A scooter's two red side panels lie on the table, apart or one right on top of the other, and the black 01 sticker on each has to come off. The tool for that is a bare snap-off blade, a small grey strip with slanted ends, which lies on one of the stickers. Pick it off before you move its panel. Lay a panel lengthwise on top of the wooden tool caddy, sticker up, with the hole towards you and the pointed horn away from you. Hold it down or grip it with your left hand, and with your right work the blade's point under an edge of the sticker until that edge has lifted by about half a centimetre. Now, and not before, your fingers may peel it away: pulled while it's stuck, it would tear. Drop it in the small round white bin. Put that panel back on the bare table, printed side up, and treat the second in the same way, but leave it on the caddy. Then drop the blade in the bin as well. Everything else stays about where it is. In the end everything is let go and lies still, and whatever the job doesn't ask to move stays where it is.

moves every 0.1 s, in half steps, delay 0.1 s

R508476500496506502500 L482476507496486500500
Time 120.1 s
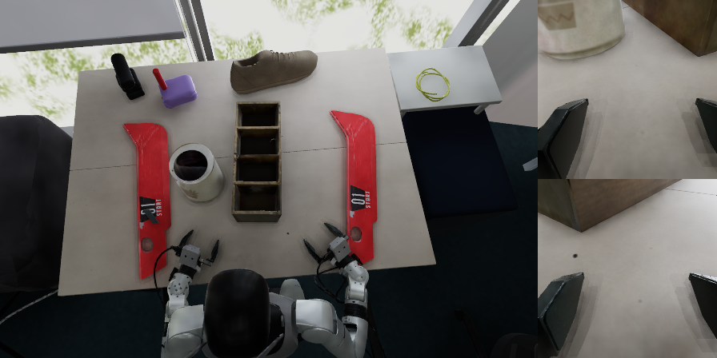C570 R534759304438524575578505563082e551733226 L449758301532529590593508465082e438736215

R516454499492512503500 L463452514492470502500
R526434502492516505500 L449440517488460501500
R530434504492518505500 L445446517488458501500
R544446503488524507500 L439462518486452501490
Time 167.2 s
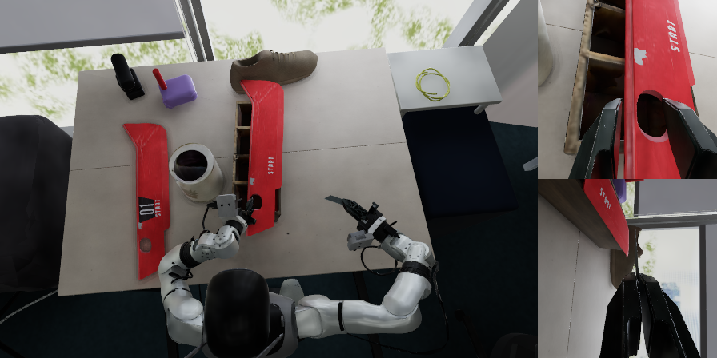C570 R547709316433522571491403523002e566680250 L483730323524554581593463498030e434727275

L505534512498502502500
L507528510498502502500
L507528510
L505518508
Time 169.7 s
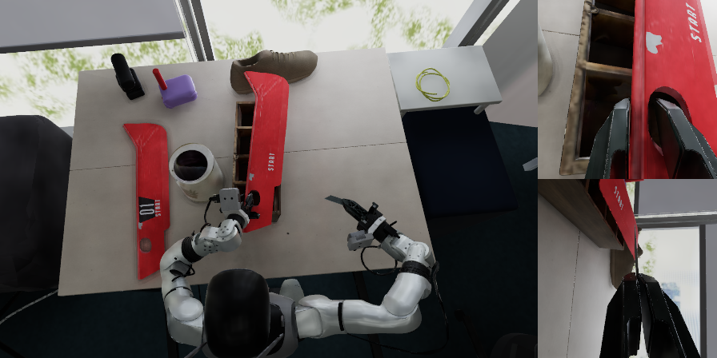C570 R547709316433522571491403523002e566680250 L483729326522555580594466497018e436725277

L504494500
hold
hold
hold
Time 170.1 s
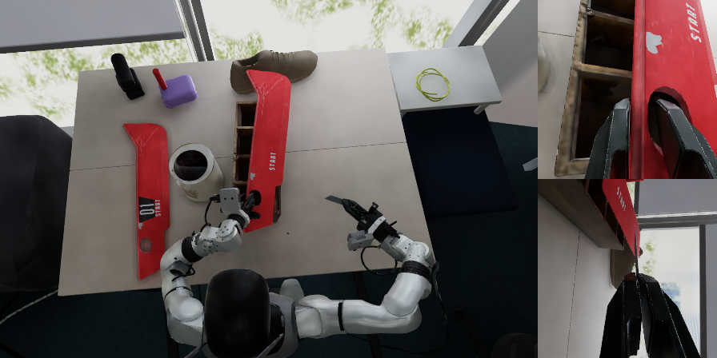C570 R547709316433522571491403523002e566680250 L484728326524554581593465496018e436725278

hold
L527498484504514502490
L554496467506530504490
L575496453508542506490
L577498449507546508490
L577502447507546508490
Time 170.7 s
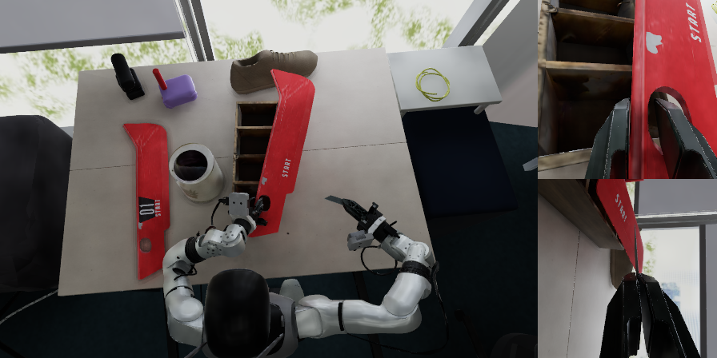C570 R547709316433522571491403523002e566680250 L493726321536551578592467479018e438724279

L577504447507546508490
L575512447505542508490
L569520450503538510490
L559548456501528510490
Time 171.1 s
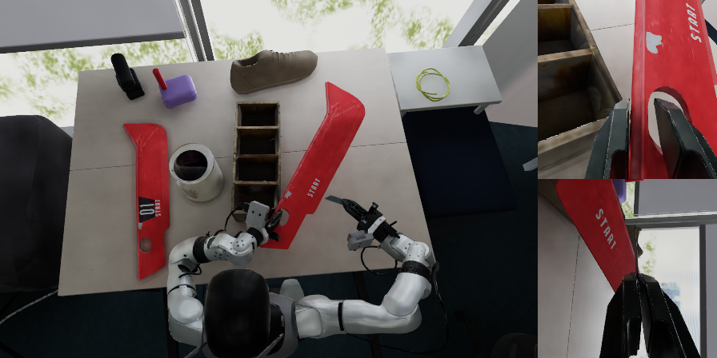C570 R547709316433522571491403523002e566680250 L507726312554549568584471454018e442724280

L549572461499520510490
L536608466495510510490
L526632472493504510490
L515630483491500509490
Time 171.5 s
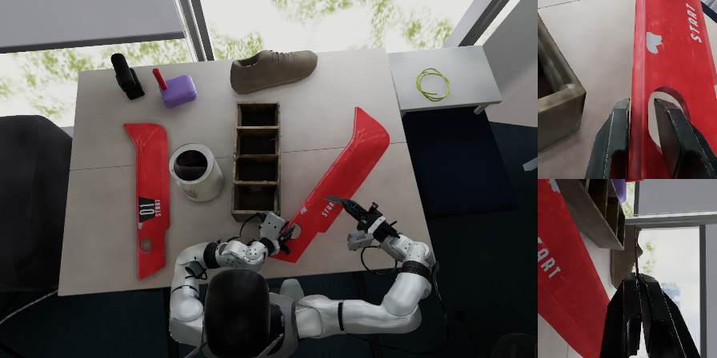C570 R547709316433522571491403523002e566680250 L515739305560552561579475444018e446729277

L508618493494500508490
L504582496e500528466
L502558494e500522470
L504526494
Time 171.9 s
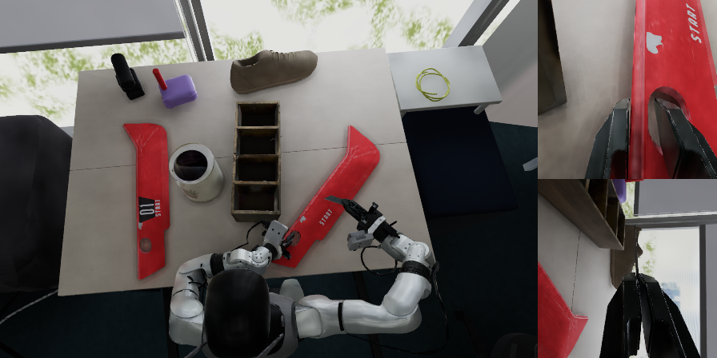C570 R547709316433522571491403523002e566680250 L516758304557557559580476446018e446735271

L504512494
L502508492498500500514
L503508490496500500512
L503508490496500500509
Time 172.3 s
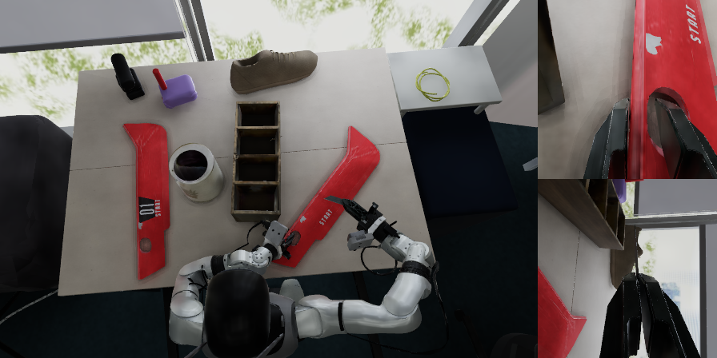C570 R547709316433522571491403523002e566680250 L516759304557556560580476445024e446736269

L501512488
L501510490
L500508494
L492476496
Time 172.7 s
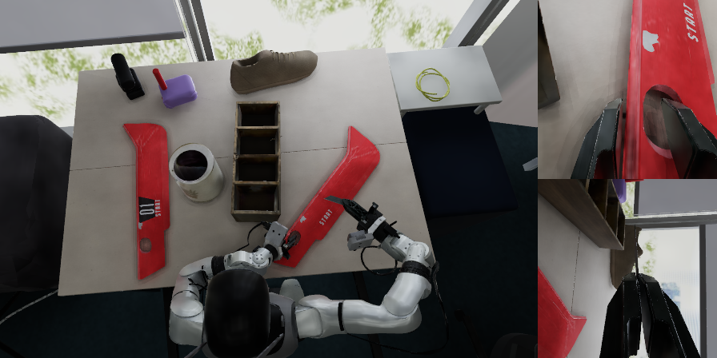C570 R547709316433522571491403523002e566680250 L516759304558556559580475445029e446736269

L484448495
L478410501502496492500
L471392508505488484500
L461374520505478476500
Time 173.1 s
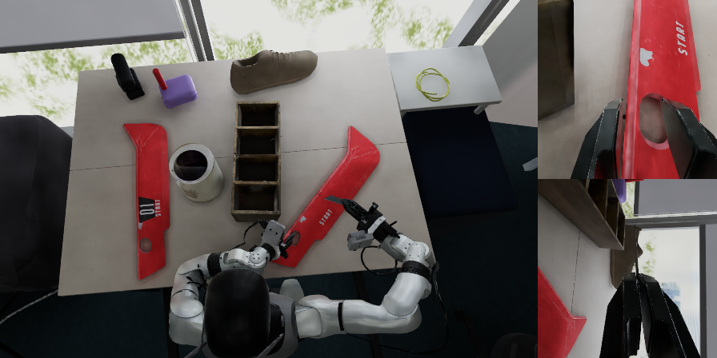C570 R547709316433522571491403523002e566680250 L514750304557555561581475447029e445734271

L456360527508470470500
L440366530510468471500
L428380534512468473500
L406408534513472479500
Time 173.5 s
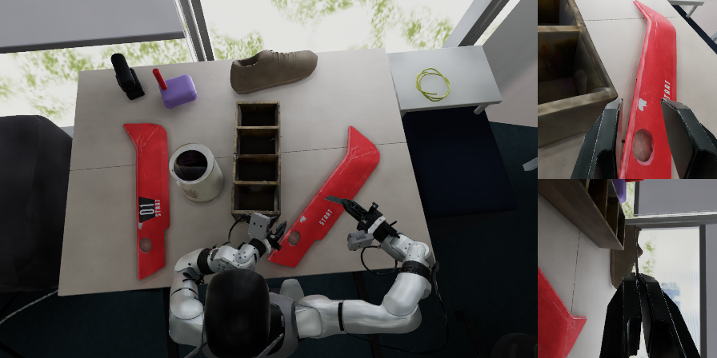C570 R547709316433522571491403523002e566680250 L505728308553543573584465459029e442731274

L392426535515476485500
L371450538518478493500
L366464536520482497500
L360474535520484501500
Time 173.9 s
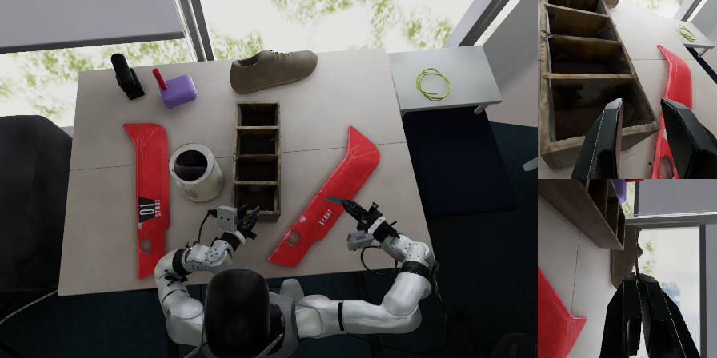C570 R547709316433522571491403523002e566680250 L485717315543533584588462470029e429727270

L364470536522488499500
L360474531522484501500
L358484523518484503500
L359494507514480505500
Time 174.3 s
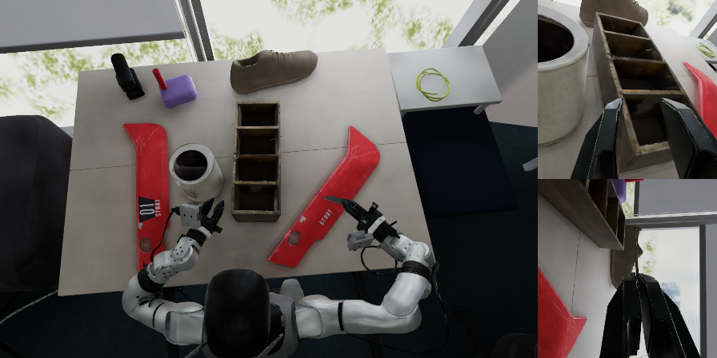C570 R547709316433522571491403523002e566680250 L461717319536528589590465475029e414722252

L362506489506480506500
L368524468498478508500
L373536452491480511500
L375546442485480511500
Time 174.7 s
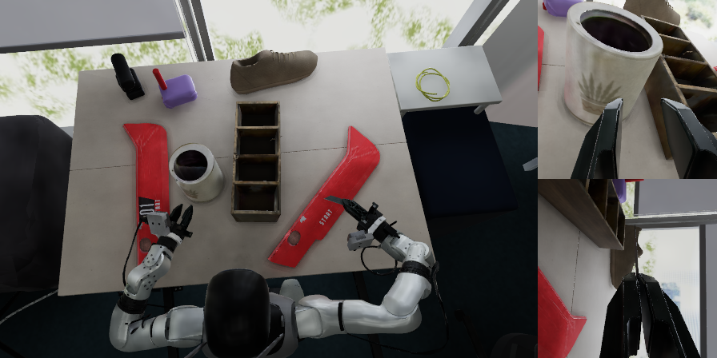C570 R547709316433522571491403523002e566680250 L439724315525531592593465486029e412719233

L378554436481480513500
L380558434479480513500
L378564432477480513500
L380568436477482511500
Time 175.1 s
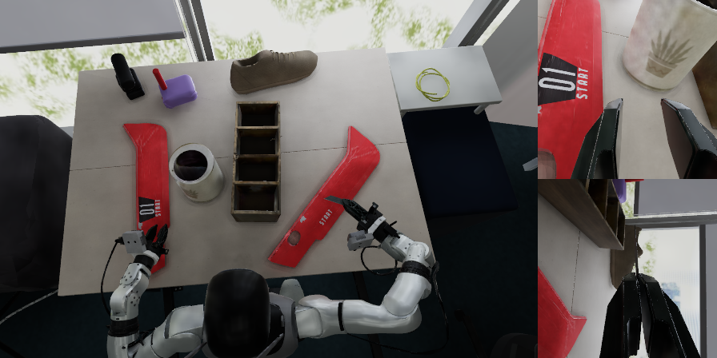C570 R547709316433522571491403523002e566680250 L419735303513543589595468501029e415718220

L382572439477482509500
L402566458486488507500
L423560475494494506500
L455538487496498504500
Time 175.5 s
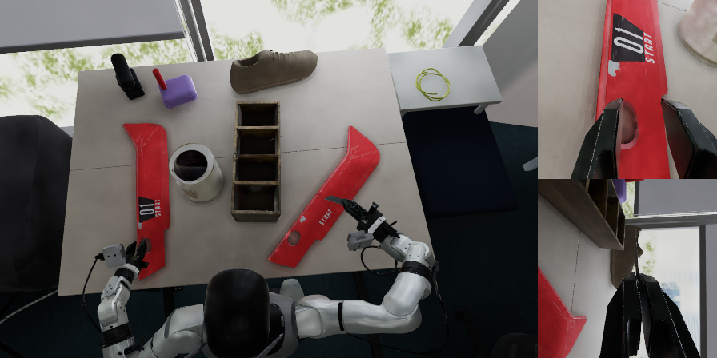C570 R547709316433522571491403523002e566680250 L402747294504553585595472513029e417717216

L474518492
L490502495
L492496498
L492496500
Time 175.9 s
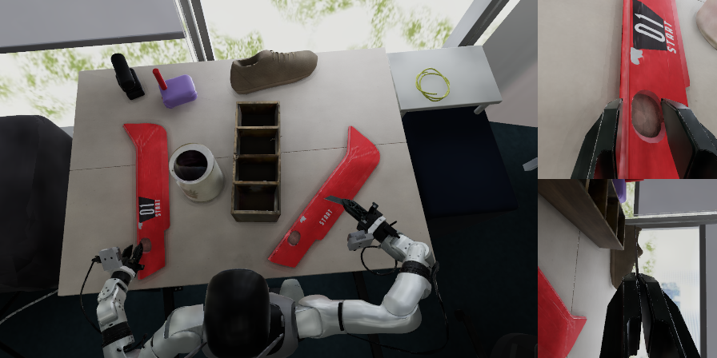C570 R547709316433522571491403523002e566680250 L398751293504554584595472514029e417718217

L492496500
L492496500
L496496500
L498498498
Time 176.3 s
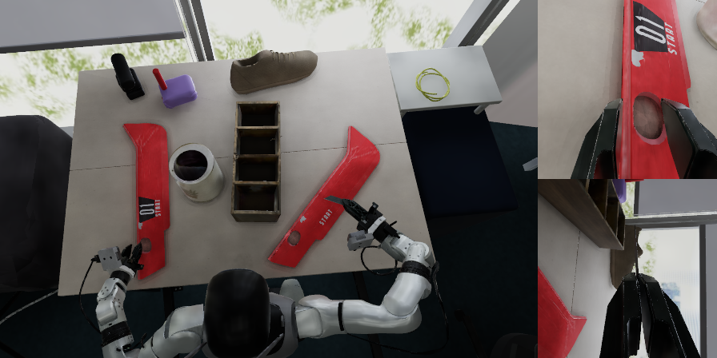C570 R547709316433522571491403523002e566680250 L398751293503554584595473514029e417717217

hold
hold
hold
hold
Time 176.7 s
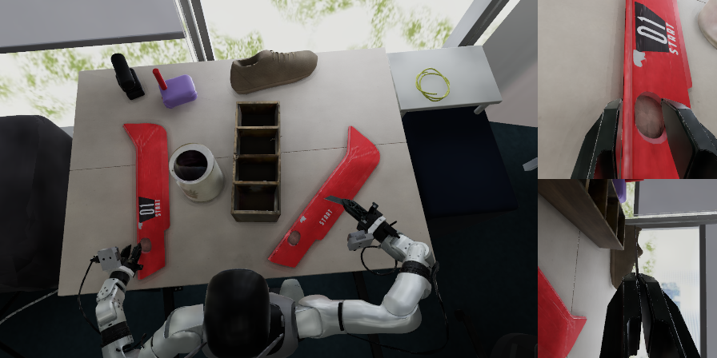C570 R547709316433522571491403523002e566680250 L397751293503554584595473514029e417717217

L498514504500500502500
L495528510500502504500
L495536510
L500534506
L502530504
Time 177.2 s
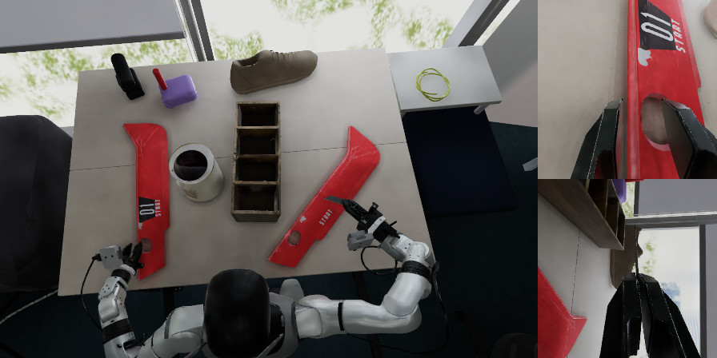C570 R547709316433522571491403523002e566680250 L397754295502554584596475513029e417719218

L504528506
L504526506
L504526506
L502518502
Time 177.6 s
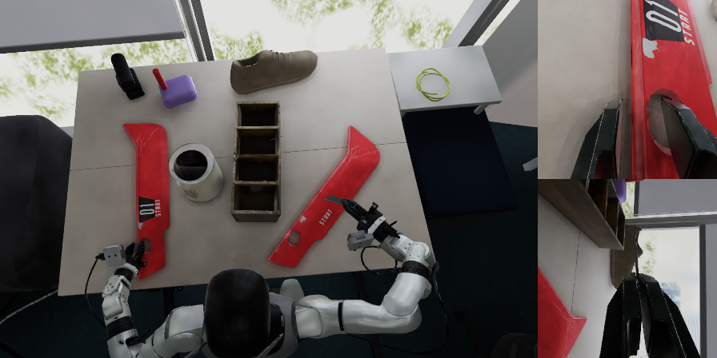C570 R547709316433522571491403523002e566680250 L397758296502554584596475513029e417721220

L502510502
L502506500
L502504500
L502504502500500500471
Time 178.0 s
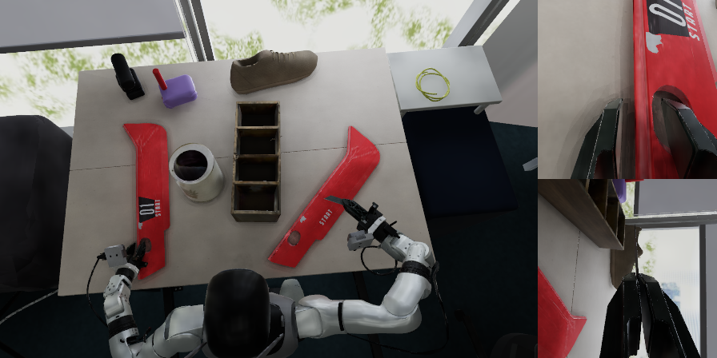C570 R547709316433522571491403523002e566680250 L397760296502554584596475513029e417722220

L502502502500500500471
L500506498498500500482
L500506498498500500482
L500504498498498500482
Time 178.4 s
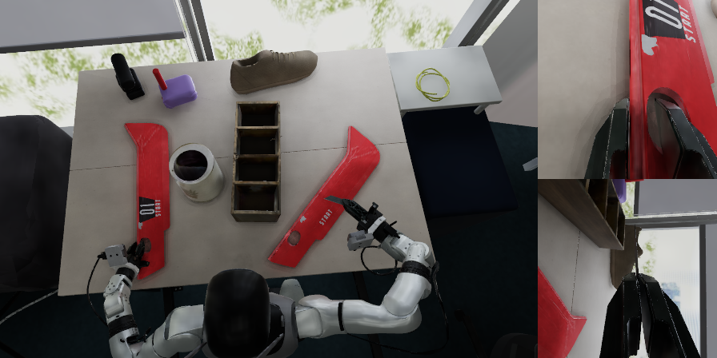C570 R547709316433522571491403523002e566680250 L397759296503553585596475512019e417721220

L500486500500498500490
L500466502
L500448504504500500490
L499432510510502499490
L503446512512502499490
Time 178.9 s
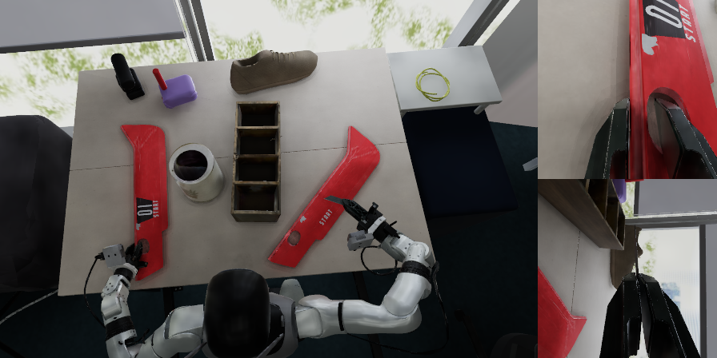C570 R547709316433522571491403523002e566680250 L397757295501556583596476515019e417720219

L505460514512502501490
L503476510508502500490
L503482508506502498490
L503482508506502498490
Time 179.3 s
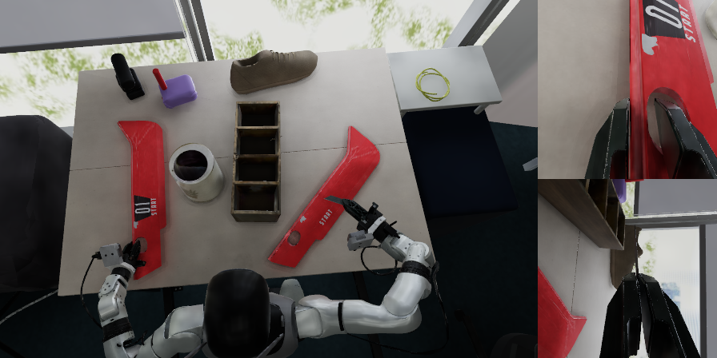C570 R547709316433522571491403523002e566680250 L397753296501555584596476514019e416718219

L503482510508502498490
L502486508506502500490
L502490506
L502492504
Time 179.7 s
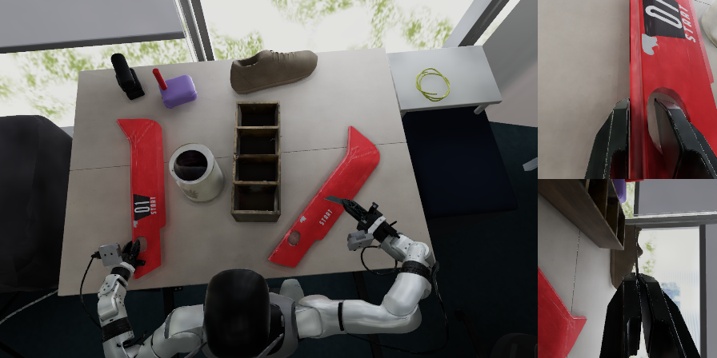C570 R547709316433522571491403523002e566680250 L397751296502553585596475514019e416718219

L502496502
hold
hold
hold
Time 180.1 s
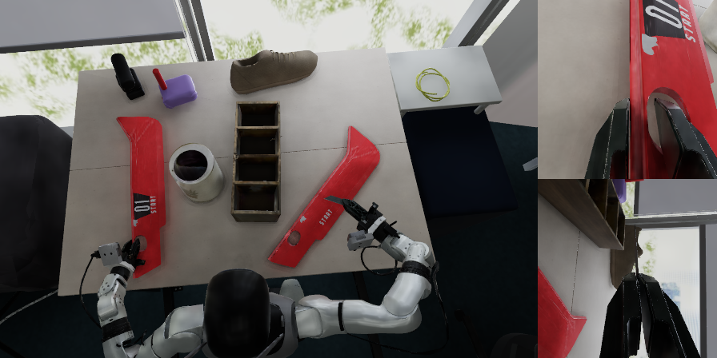C570 R547709316433522571491403523002e566680250 L397751297502552585596475513019e416718219

hold
L497452516510500501490
L496402534518500501490
L501370550526502500490
L507368555526504500490
L524386562524510497490
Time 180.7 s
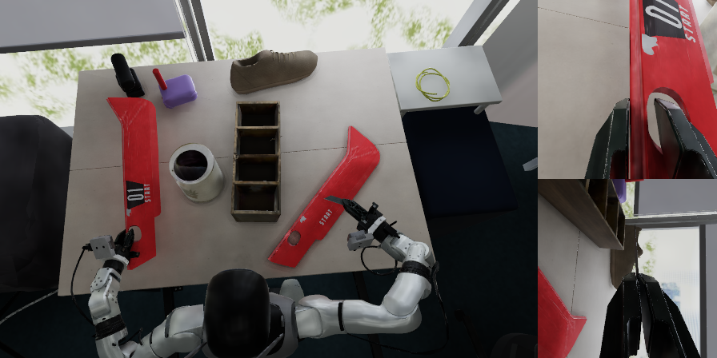C570 R547709316433522571491403523002e566680250 L397735303503543590597475509019e413715222

L540400571522514499490
L563428576518516497490
L577446581514518497490
L598472568506518494490
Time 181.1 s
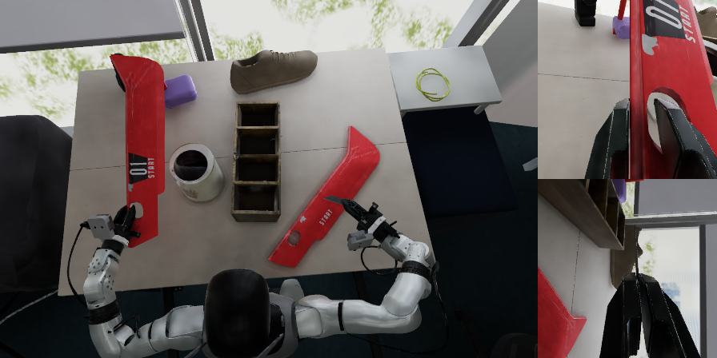C570 R547709316433522571491403523002e566680250 L406717316512529595597476495018e409712231

L611482559502516494490
L622496540498508494490
L633508526492506494490
L639512517493504492490
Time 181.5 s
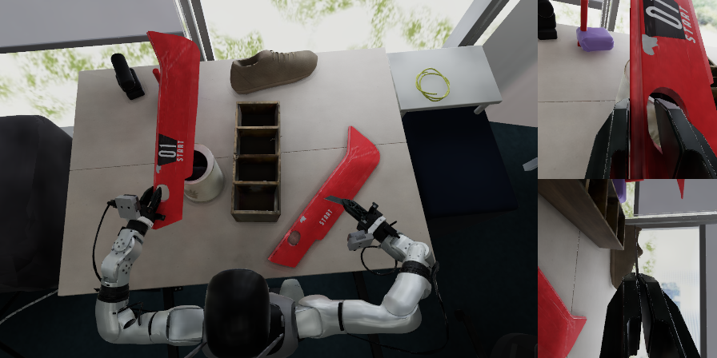C570 R547709316433522571491403523002e566680250 L426712326521526594596474486018e408712242

L641516515491504491490
L643520513491502491490
L644526511488502493490e558550604
R498500502 L636534506486502497490e574550601
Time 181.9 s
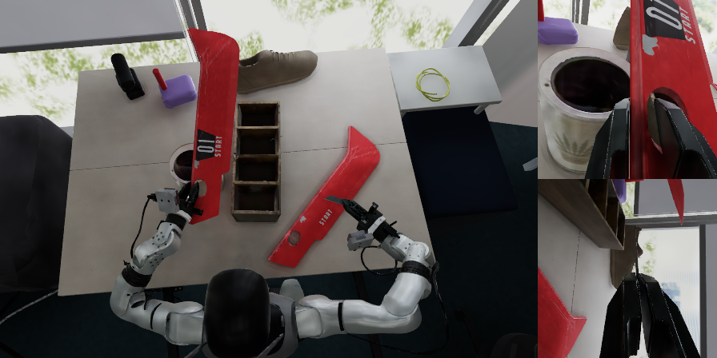C570 R547709316433522571491403523002e566680250 L451712329526526593593468484018e413716256

R498502504 L624532506486500501490
R472516530498496492499 L596546500482498507490
R444528557499492488499 L576548495480496505490
R425528580499488486499 L549564489475492508490
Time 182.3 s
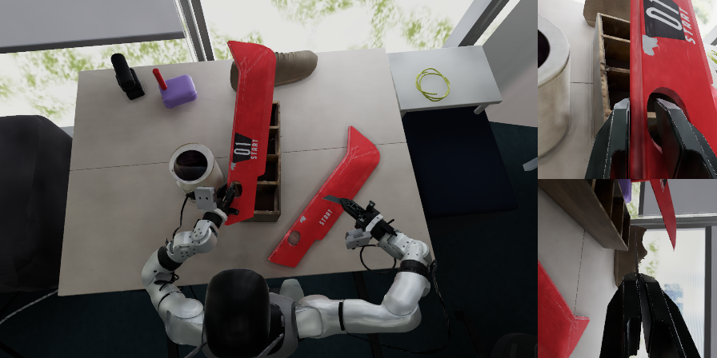C570 R544712318433526569488404524002e566682251 L473718329529535589591462486018e425724270

R421534585497488482499 L545566483476494506490
R420530591497488480499 L533564484475494508490
R422540591495490476499 L529562486478496507490
R433540574495494480499 L517550491484498507490
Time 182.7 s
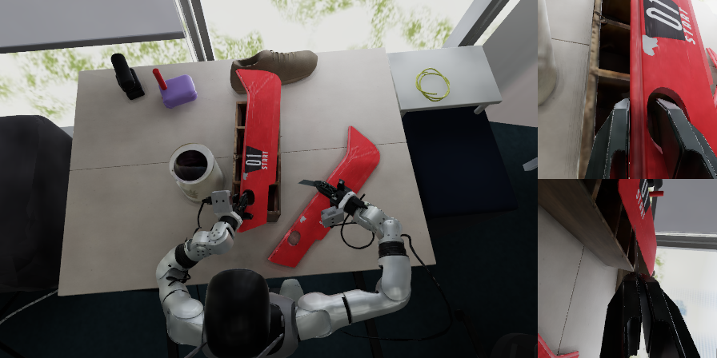C570 R528718333428532562478405524002e568697262 L480730326525550583592461496018e433728272

R448532559497498486499 L510540497490500505490
R453530543498500492499 L506524500496500506490e512512495
R451520541 L504522500498500506490e512512495
R452514535 L500512502500500508490
